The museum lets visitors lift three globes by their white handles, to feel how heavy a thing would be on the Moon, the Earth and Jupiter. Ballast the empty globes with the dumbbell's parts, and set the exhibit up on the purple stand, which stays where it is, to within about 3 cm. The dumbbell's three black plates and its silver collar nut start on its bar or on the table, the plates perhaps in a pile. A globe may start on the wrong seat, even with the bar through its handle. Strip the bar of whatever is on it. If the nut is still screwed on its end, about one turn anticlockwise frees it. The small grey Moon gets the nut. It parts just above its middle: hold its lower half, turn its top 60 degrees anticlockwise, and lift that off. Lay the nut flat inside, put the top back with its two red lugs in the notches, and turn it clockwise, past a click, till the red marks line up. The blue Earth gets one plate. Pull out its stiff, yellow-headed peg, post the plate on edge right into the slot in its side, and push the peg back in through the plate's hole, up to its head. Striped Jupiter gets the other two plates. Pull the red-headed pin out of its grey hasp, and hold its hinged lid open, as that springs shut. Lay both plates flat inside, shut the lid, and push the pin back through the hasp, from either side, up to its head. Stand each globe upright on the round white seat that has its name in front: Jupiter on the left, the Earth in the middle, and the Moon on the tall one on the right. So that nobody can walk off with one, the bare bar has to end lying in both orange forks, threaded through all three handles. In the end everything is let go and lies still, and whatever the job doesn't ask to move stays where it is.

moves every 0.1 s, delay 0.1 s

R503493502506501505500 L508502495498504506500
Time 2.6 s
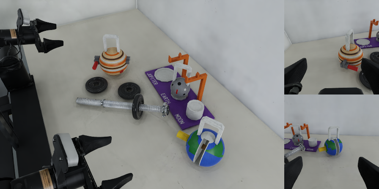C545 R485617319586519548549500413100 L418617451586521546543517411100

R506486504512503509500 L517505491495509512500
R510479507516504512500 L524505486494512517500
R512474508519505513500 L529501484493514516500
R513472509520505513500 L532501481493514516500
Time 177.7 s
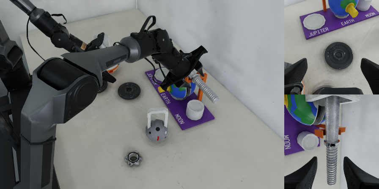C545 R539623390560576524570435530047 L472645425574568502501501400098

L504520491
L503517493499499499500
L501514495
L501512495499498499500
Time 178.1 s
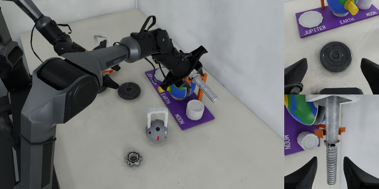C545 R539623390560576524570435530047 L474649423574567502503501400098

L500512494
L500512494
L500512496499499500500
L499510497
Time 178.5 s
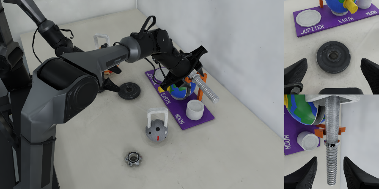C545 R539623390560576524570435530047 L475652421575566503503500400098

L499507498
L499505498
L499504498
L499504498
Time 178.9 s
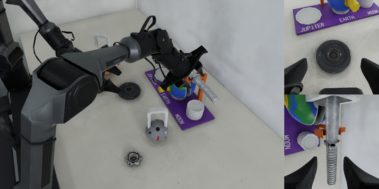C545 R539623390560576524570435530047 L475653421575566503504499400098

L498503498
L498503498
L498503499
L499502500
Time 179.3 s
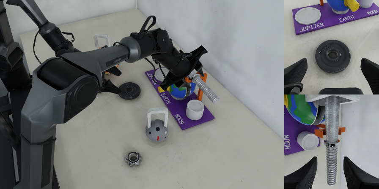C545 R539623390560576524570435530047 L475654421575566503504499400098

hold
hold
hold
L507509501
L514516502
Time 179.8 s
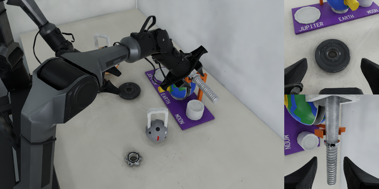C545 R539623390560576524570435530047 L475655421575567503504499400098

L519518503
L517509503
L516505503500499497500
L516504502500499497500
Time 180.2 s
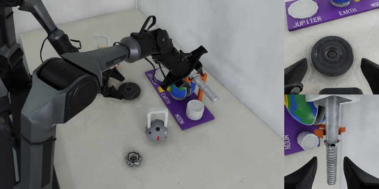C545 R539623390560576524570435530047 L478662421574567502503500400098

L516504502
L515503502
L512501503
L511501503
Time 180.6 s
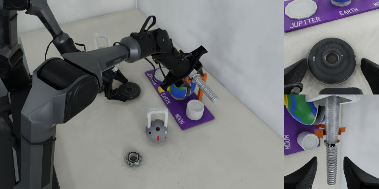C545 R539623390560576524570435530047 L481664421574567502503500400098

L512501503
L512501502
L511500502
L509499502
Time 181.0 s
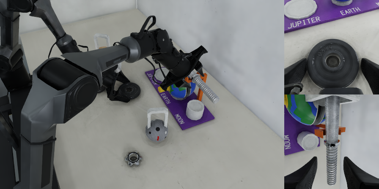C545 R539623390560576524570435530047 L483666421574567503504500400098

L507497502
L506496502
L506496502
L506496502500499498460
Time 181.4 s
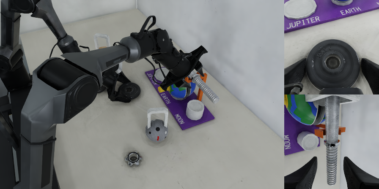C545 R539623390560576524570435530047 L484666421574567503503500400098

L506496502500499498460
L505496501500499499460
L504496501500500499460
L503497500500500499460
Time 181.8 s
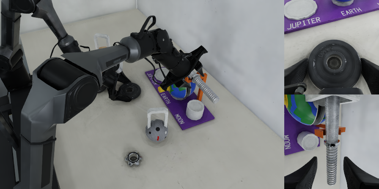C545 R539623390560576524570435530047 L484666421574567503504500400093

L502497500
L502497500
L502497500
L502497500
L501497500
L501498500
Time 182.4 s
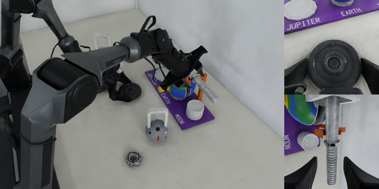C545 R539623390560576524570435530047 L485666421574567503504500400093

L501498500
L501498500
L501498500
L501498500
L501498500
L501498500
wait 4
R487504506504499504500 L501487501
R473507514508499508500 L502475501500500499490
R464509518511498510500 L503467501
R460509523513499512500 L510461511501498496490
R460509523514499512500 L515459520501497496490
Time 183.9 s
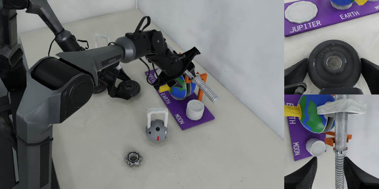C545 R532625393554579529574439528047 L484661421573568502504500400093

R462509523514499512500 L517460526501496497490
R463509523514500512500 L516462529501496498490
R463509523514500511500 L515464530501496499490
R463509524514500511500 L515465532501497499490
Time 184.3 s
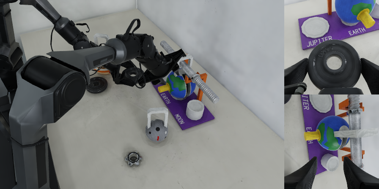C545 R519629400544580540581445522047 L489650429573568506508500400093

R474506517510500508500 L511473523501498498490
R474506517510501509500 L509473524501498498490
R470508519511501510500 L507471527
R466510522513501511500 L507467532
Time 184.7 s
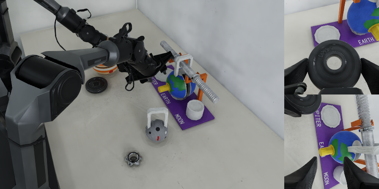C545 R509632406535580550586452516047 L492643439572569508511500401093

R474507517510501508500 L506472525501499497490
R474506518510501508500 L502473527501499497490
R471507520511502508500 L498473529
R467510522512502510500 L495471534
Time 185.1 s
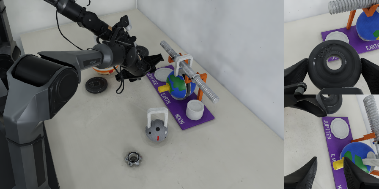C545 R499634412528577558590459511047 L492636448572569509513500401093

R476509516509502507500 L498475526501500497490
R475510516508502507500 L494475526501500497490
R472513517509503508500 L489476527
R467515520510503509500 L484475530
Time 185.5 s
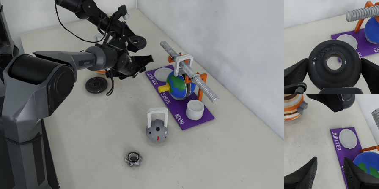C545 R491636417523573564593464507047 L490631457572568510513500401093

R476512515507503507500 L489479523
R476511515507503506485 L488480523
R473511516507504507485 L484480525
R469513519509505508492 L479480528499502498490
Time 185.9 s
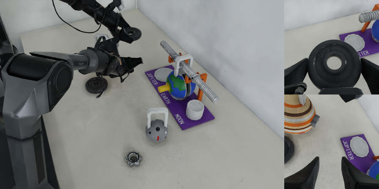C545 R480639424519568571596471502033 L484627467572568510513500401093

R477512513506504507500 L486482520500502498490
R477511513506505506500 L485483520500502497490
R474510515507506507500 L482485521499502497490
R469511518508507508500 L476485525499503498490
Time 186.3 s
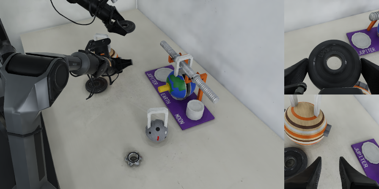C545 R471641429517564575597476499032 L478624476573568510513501401093

R477510512506505506500 L483487518499502498490
R477509512505505504500 L482488517500503498490
R475508515506507505500 L480489518499503498490
R470509518507508505500 L475489522499504498490
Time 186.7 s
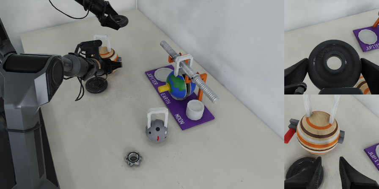C545 R461643434516560578598484493032 L470622485573568510513501401093

R478507513506506504500 L483490516499503497490
R478505512506506503500 L493491506499502497490
R476505514506507504500 L502492496498502497490
R473505516507508505500 L505493493498503498490
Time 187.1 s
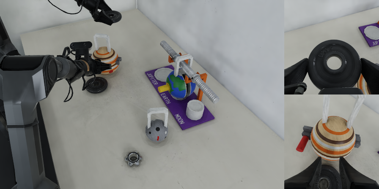C545 R450645439518555581598490486032 L464621492573568511513503401093

R478506512505506504500 L505494493497502498490
R483506509504505503500 L505494492497502498490
R486504508504505503500 L503495494498502498490
R488504507504506502500 L503497495
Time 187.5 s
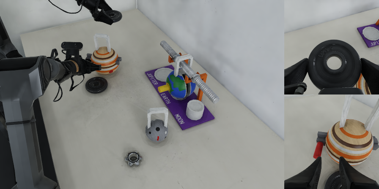C545 R442647443518553583598494482032 L464620491574567510511502401093

R489504506503506502500 L502497498
R491504505503505502500 L501498499
R494504504502504501500
R496503503502504501500
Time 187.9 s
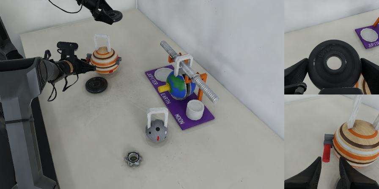C545 R437648445520550584598497478032 L465620490574566508511500401093

R497503503502504501500
R496503503502503501500
R497504503501503501500
R499504501501503501500
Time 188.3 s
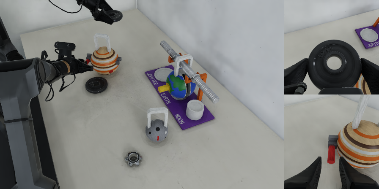C545 R434648446521549585597499477032 L465620490574566508511501401093

R502503500500503500500
R504503500
R504503500
R503502500
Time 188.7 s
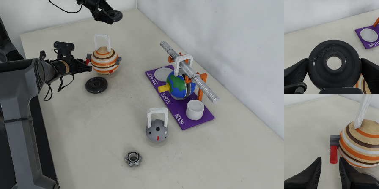C545 R434648447521549585597500476032 L465620490575566508511501401093

R503503499
R503502499
R502501500
hold
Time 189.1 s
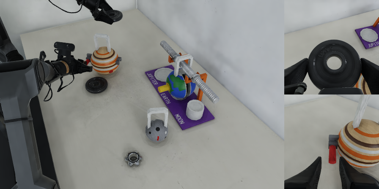C545 R434648447523548584597499474032 L465620490575566508511501401093

hold
hold
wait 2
R506507511501501500500
R512514522501502500500
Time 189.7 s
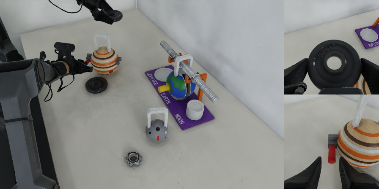C545 R434649447523548585597499474032 L465620490575566508511501401093

R511515523
R511513518
R506508510
R501504504
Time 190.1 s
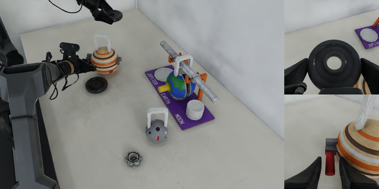C545 R437653454525547585596499472032 L465620490575566508511501401093

R501503501
R502503500
R502503500498500501468
R502503500498500501468
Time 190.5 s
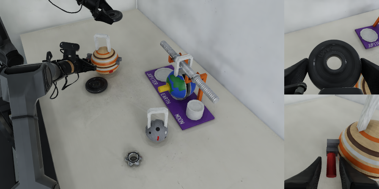C545 R437653454525547585596499472024 L465620490575566508511501401093

R501503500499499501484
R500503499499499501485
R500503499499500501485
R500502499499500500485
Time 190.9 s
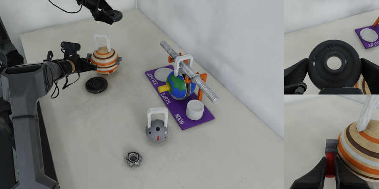C545 R437653455525548584596499473015 L465620490575566508511501401093

R496502492
R493502484500499501490
R491502478
R491503476
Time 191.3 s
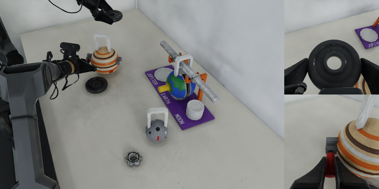C545 R437653451523548584596500473015 L465620490575566508511501401093

R492502476
R492502476
R488509482496500500490
R484516488493500501490
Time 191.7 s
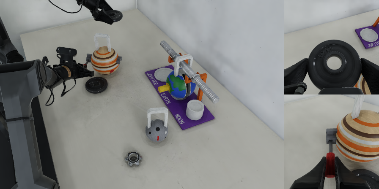C545 R435654444524549584596500473015 L465620490575566508511501401093

R486512494494500501490
R487511498495500501490
R489509502497499501490
R489508504497499500490
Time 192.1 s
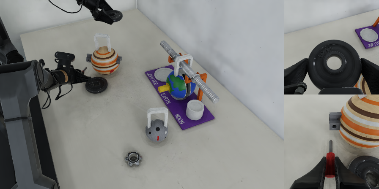C545 R432659442523556580596500472015 L465620490575566508511501401093

R490507504
R491504503498499500490
R493503502
R494503502
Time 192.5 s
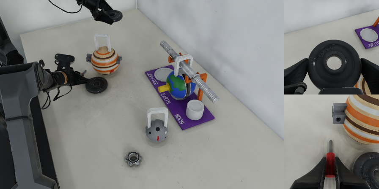C545 R430663442523559577596499472015 L465620490575566508511501401093

R495504503
R495503503
R495503502
R496502501
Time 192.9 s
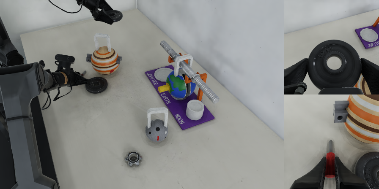C545 R430664443522559578596500473015 L465620490575566508511501401093

R496502500
R496502500
R496502500
R496502500
R497502500
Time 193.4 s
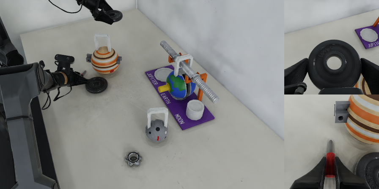C545 R430664443523558578596499473015 L465620490575566508511501401093

R497502499
R498501499
R498501499
R498501499
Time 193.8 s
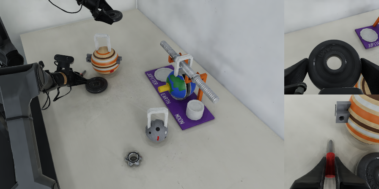C545 R429664443522558578596499473015 L465620490575566508511501401093

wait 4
R500501500500500500516
R500501500500500500515
R500501500500500500511
R502496501
